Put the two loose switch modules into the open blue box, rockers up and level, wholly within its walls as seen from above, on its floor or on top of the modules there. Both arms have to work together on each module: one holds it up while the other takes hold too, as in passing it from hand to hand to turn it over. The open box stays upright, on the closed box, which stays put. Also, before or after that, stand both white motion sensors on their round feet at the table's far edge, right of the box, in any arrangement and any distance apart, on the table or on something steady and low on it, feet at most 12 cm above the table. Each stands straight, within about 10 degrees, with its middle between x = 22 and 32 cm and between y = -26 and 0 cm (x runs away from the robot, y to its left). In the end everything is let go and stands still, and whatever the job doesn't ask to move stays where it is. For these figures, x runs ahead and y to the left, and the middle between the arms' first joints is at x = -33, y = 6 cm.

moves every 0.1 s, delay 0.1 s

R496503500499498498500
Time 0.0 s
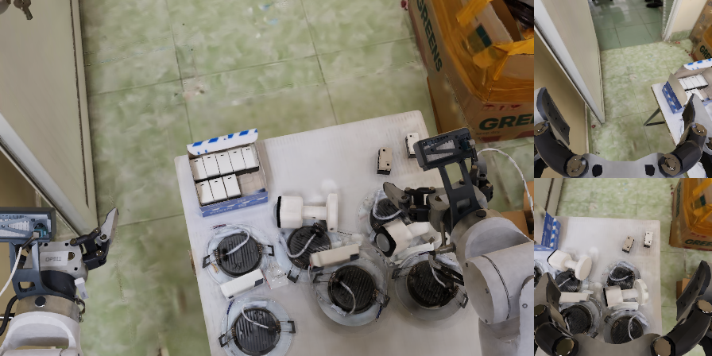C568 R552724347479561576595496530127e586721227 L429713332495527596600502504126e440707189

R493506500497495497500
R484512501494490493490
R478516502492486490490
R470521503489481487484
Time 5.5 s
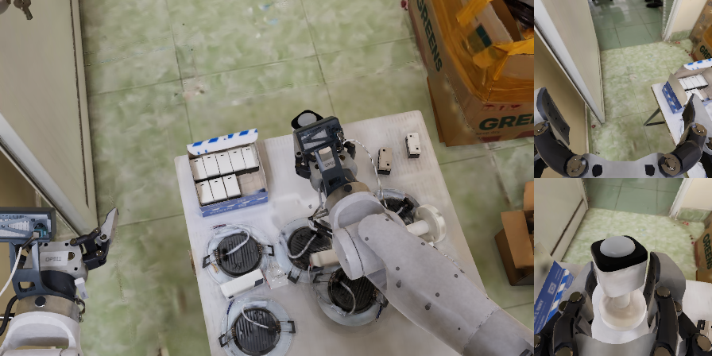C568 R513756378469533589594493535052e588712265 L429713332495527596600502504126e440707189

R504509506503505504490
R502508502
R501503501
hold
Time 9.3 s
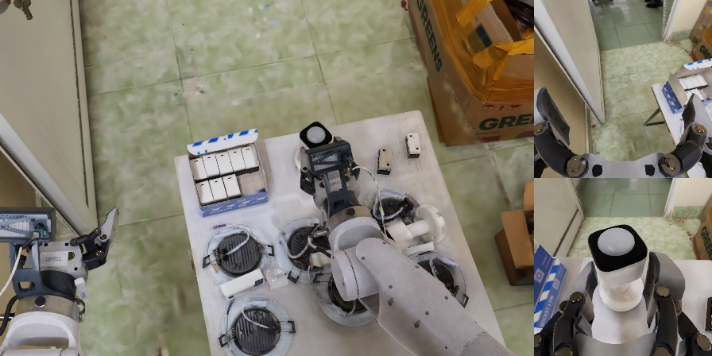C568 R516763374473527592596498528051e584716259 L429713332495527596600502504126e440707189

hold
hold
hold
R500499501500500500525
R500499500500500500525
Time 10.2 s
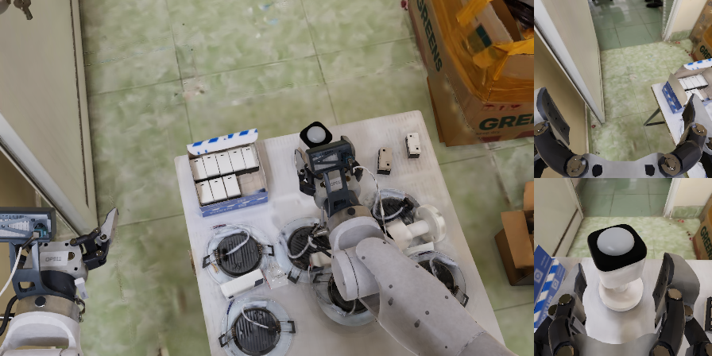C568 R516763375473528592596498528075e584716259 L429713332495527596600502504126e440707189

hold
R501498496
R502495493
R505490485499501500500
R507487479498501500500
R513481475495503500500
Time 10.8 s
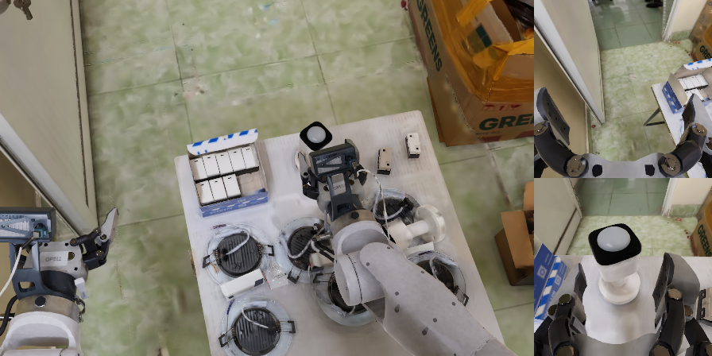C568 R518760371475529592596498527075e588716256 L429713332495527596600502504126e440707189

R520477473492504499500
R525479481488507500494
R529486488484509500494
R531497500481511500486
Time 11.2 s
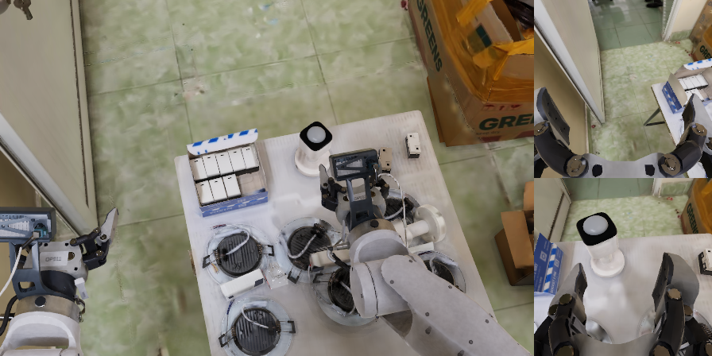C568 R528755363483544588598500519072e599714252 L429713332495527596600502504126e440707189

R532505509479513499490e498495517
R530513515479513499486e487498521
R528518517481513499491
R525520514485510499491
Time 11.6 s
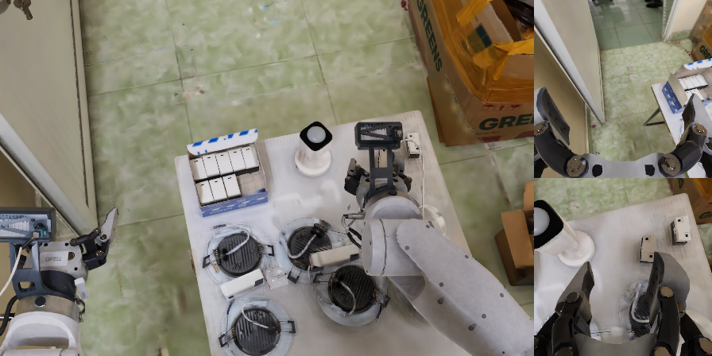C568 R540761367499570572600501501056e599712258 L429713332495527596600502504126e440707189

R520518512489507499500
R513514507493505500500
R508510505496503500500e487503502
R503505503e490504499
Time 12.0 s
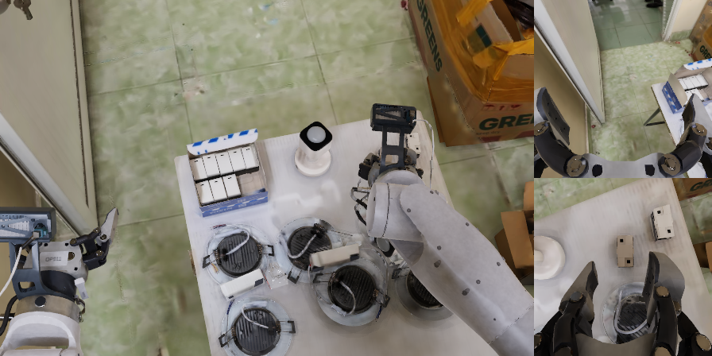C568 R547767371506579561600498492050e595710264 L429713332495527596600502504126e440707189

R501503500
R501502499
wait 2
R501507500
R501512502
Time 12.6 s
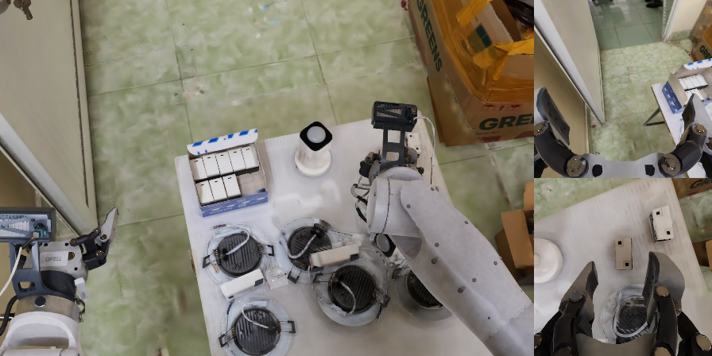C568 R548769372506579560600499491050e593711264 L429713332495527596600502504126e440707189

R502519504499499500494
R502522506500499500494
R503517505
R501510503
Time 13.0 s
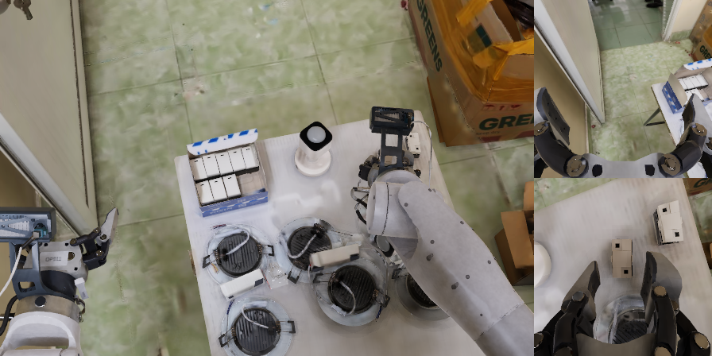C568 R548776373506580560600498493045e590712264 L429713332495527596600502504126e440707189

R501503502500500500464
R500500502500500500464e495502499
R500499502500500500476e495502499
R500500500500500500487
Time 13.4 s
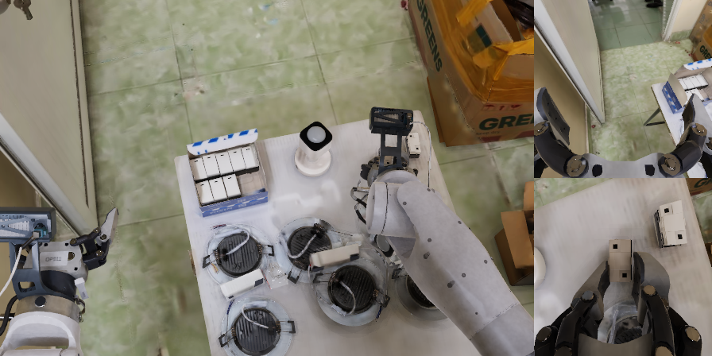C568 R548777374506580560600498493023e588712264 L429713332495527596600502504126e440707189

R501501499500500500487
R500500500500500500487
R500495500 L503500500498500498500
R500490499502499500490 L505501500497501496500
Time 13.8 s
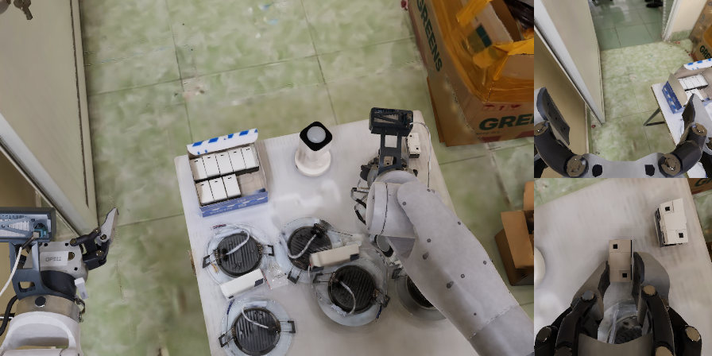C568 R548777374506580560600498493023e588713264 L429713332495528596600502504126e440708189

R498479498505495500490 L511499500495502492494
R497474495507492499490 L515499499492502489494
R491469491512487499490 L521497499489502486488
R485468487515483499490 L524497500486503483491
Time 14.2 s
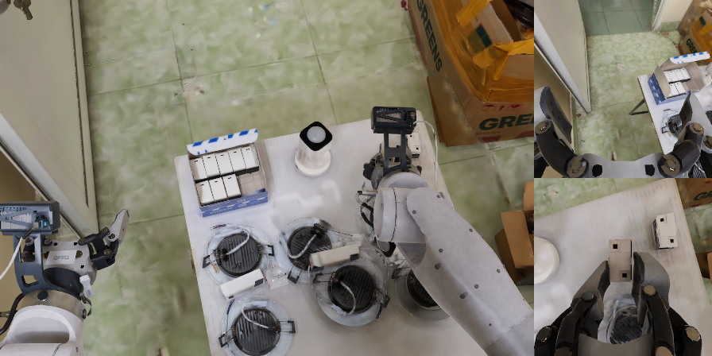C568 R547769373501575567600499501023e594712260 L435716331503539592599489502120e441709192

R480472481518480498490 L527496500485504480487
R477475479520477498490 L526496500485503480492
R475480476520476498490 L527497500485503480487
R477480476520476498490e522494476 L528497501485503480491
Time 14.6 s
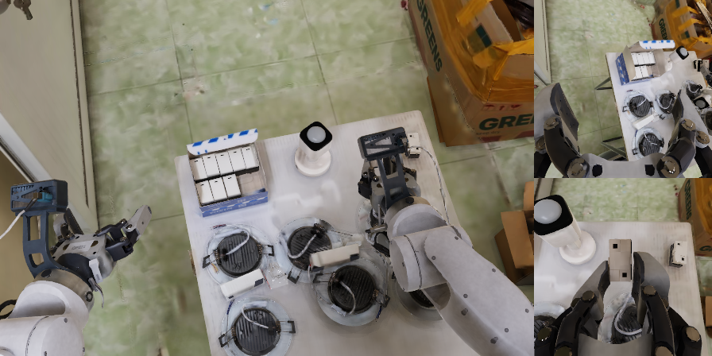C568 R538756365479554581595494529023e606711250 L447718330521555581592461503105e443711201

R475479476520476498490e519493481 L527498501485503480487
R477479477520477499490 L527499501485503480491
R477479478521477499490 L527500500484503480487e491498526
R477481478521477498490 L527499500484504480491e486497524
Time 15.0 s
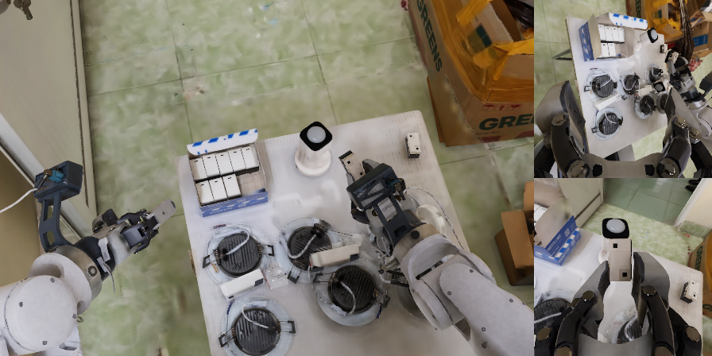C568 R528746353450528582580480556023e614708244 L459720330543561566576436510090e446712213

R477482478520477497490 L527502499483505481487
R477480479520477497490 L528502499483504480491
R477478480521477498490 L529500500484503480487e494496519
R477479481521476498490 L528500500484503480491e490496516
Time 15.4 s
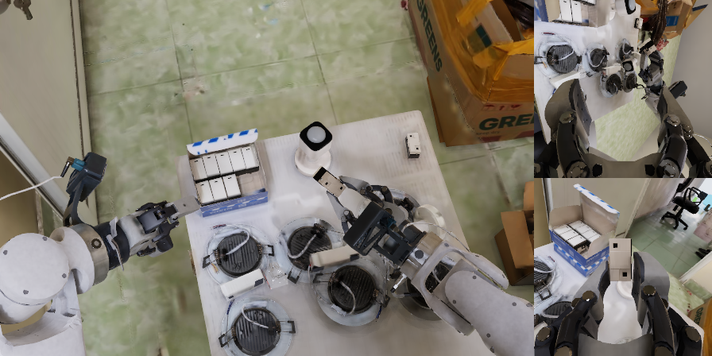C568 R519738341425506565558459571023e617705247 L473721328565558549555419523075e443711222

R477479482521476498490 L527504498483504481487
R478478482522477498490 L528503498482504480491
R476478482521477499490 L528501499483504480487e502497515
R476478482521477499490 L527500500484504481491e499497513
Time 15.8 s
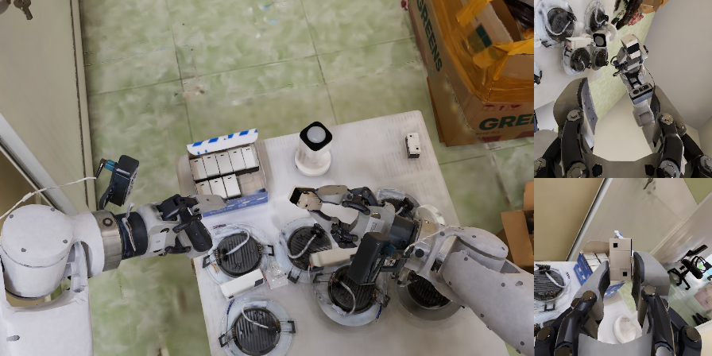C568 R511730330407491535532436570023e615704255 L486722327583545533531414540059e443710228

R479479485519480499490 L522504498486503485490
R482482488516483499490 L519503498489503487495
R487487492511488499490 L514501499493502491495e496498505
R491491495507492499490 L508500501495501494500e489497503
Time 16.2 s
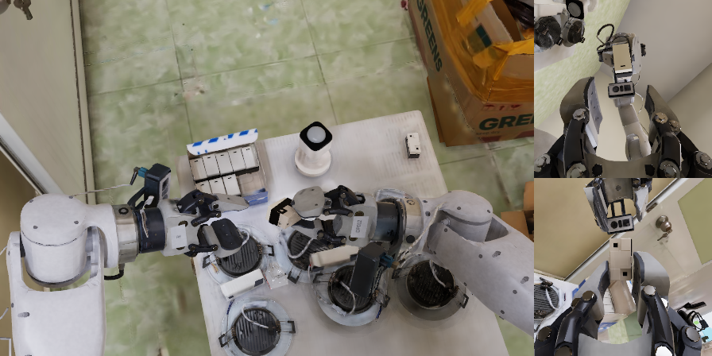C568 R504724323401487506514420558023e610703265 L495722325593530522514416553048e444709231

R496496498504496499490 L503503499497501499500
R498499500 L501502500
hold
hold
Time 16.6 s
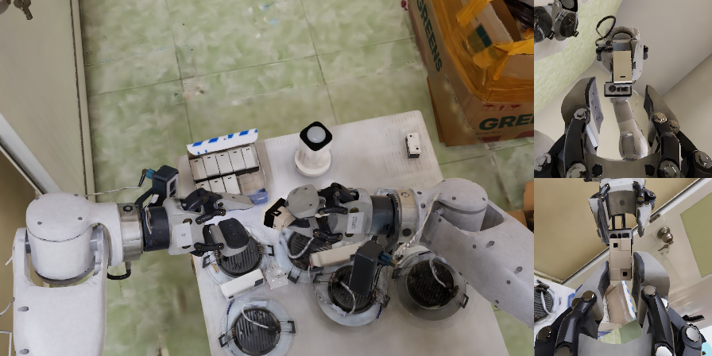C568 R503723322401487500511417555023e608702267 L497722325594527521511418556046e442709232

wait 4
L505502500
L510503501
L517504501
L522506502e498499502
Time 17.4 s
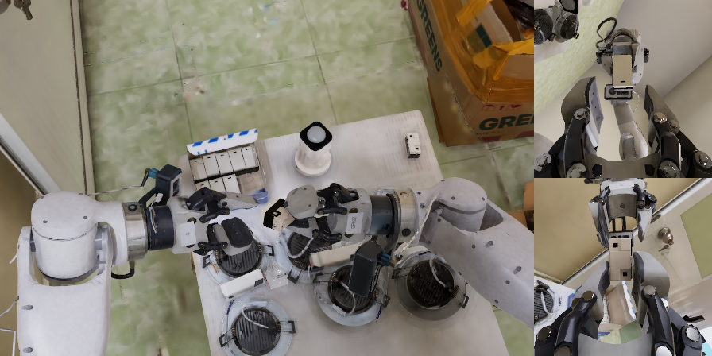C568 R503723322401487500510417555023e608702267 L499723326594528521512418556046e442709232

L519504502500500499494e493498502
L513506500500501500494
L506502500500501500465
L503500500500500500468
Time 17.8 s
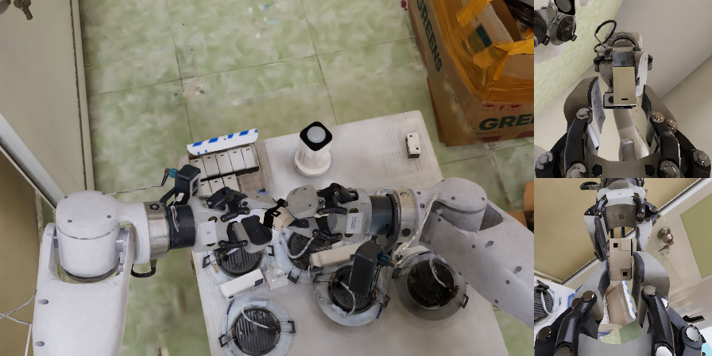C568 R503723322401487500510417555023e608702267 L505725327594527521511418556036e442708233

L501498500501500499479
L501499500500500499487
L501499500500500499487
L501499499500500500487
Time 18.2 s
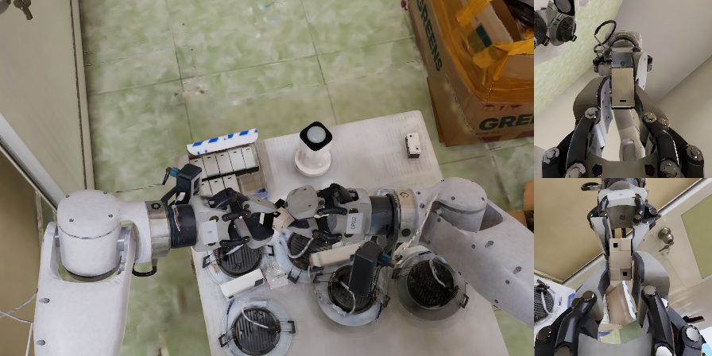C568 R503723322401488500510417555023e608702267 L505725327594527521512418556023e442708233

hold
hold
hold
hold
R500500500500501500524
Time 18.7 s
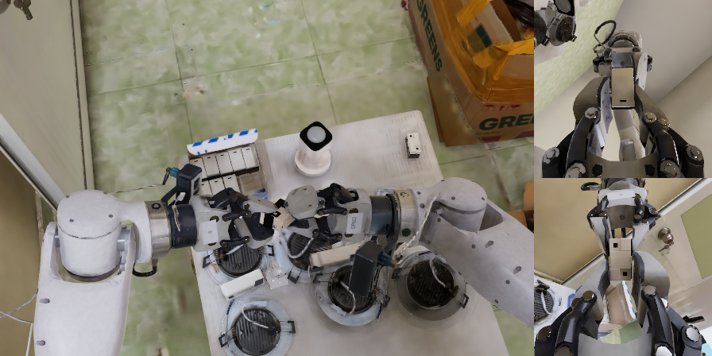C568 R503723322401487500510417555023e608702267 L505725327594528521511418556023e442708233

R500500500500501500524
R501500499500500500518
hold
hold
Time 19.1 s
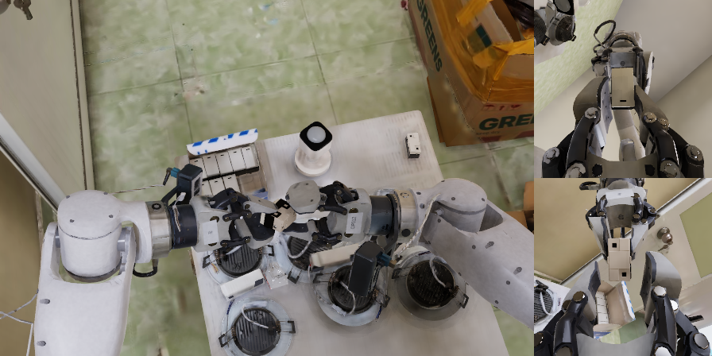C568 R503723322401487500511417555044e608702267 L505725327594527521511418556023e442708233

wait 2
R504501500 L498500500
R508502501499501500500 L496500500
R516506505496505500500 L492502502503500504490
R522509508493508500500 L489505504506500508490e480495502
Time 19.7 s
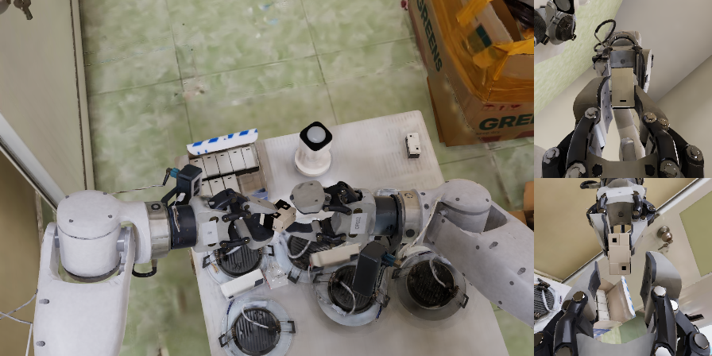C568 R505723323401487502512418556044e610701266 L505725327594528521512418556023e441708233

R527514513487513500500 L489508507510501513490e476493504
R529517517483517500500 L489512508513502517490
R529521519481520499500 L491514511515502520490
R528522520479522500500 L492516513516502522490
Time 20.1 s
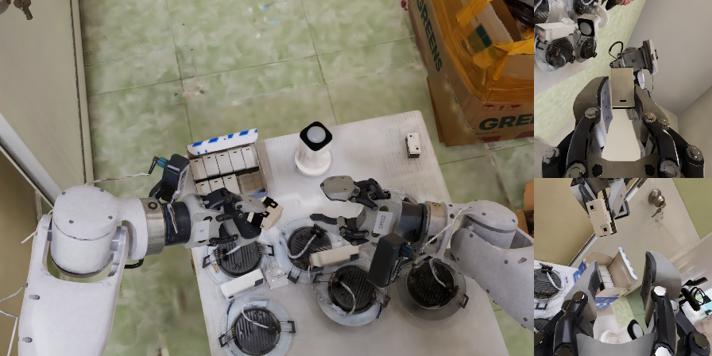C568 R515728330404490525524430567044e616701259 L499730330587543525529415544023e434706234

R528521519479522500500 L494515513517502523490
R527522519479522500500 L494515513517502523490
R527520520479522500500 L494516513517502522490
R527520520479521500500 L494516513517502522490
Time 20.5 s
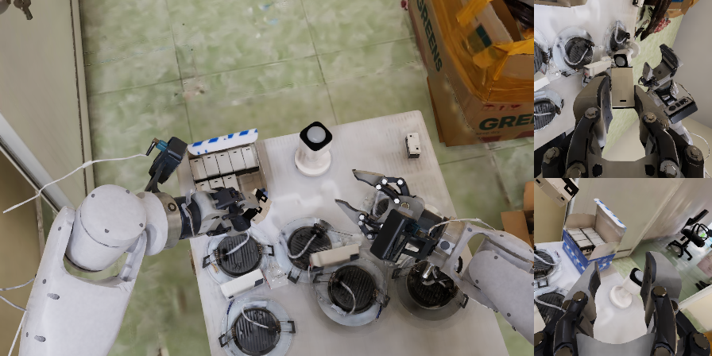C568 R525736341417505556547452574044e621700251 L494737337569563536558422525023e430704235

R528519520480521500500 L494516512517503522490
R528519521480522500500 L495516513517503523490
R527519520479522500500e494508491 L494516513517502523490
R526518521479522500500e490511495 L496516512516502522490
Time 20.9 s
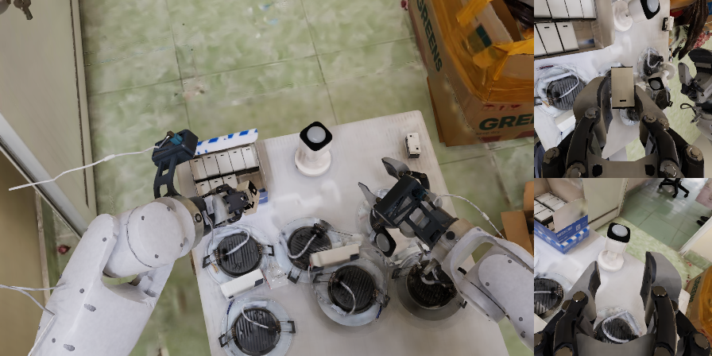C568 R536745352439527575569472566044e622701246 L490743343547572551581442508023e428703236

R526517522480523501500 L495517512516502522490
R526516523480523501500 L494517512516503523490
R525515523480522501500 L495519513515502522490
R526515525481522500500 L496520516514502520490
